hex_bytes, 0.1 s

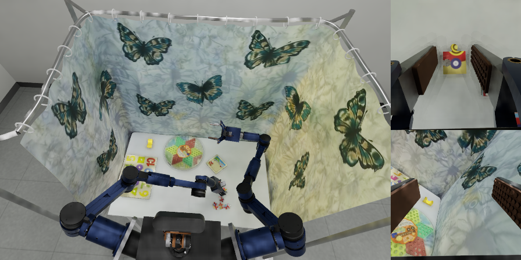R 102 1065 728, -99 1 17, 12 -66 74, 75. L 208 1363 479, 48 86 13, 25 1 -97, 38. Camera 1390, 1 82 57, 100 -2 0

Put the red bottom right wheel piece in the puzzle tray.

8008008008008008000088037F78078008008007CA
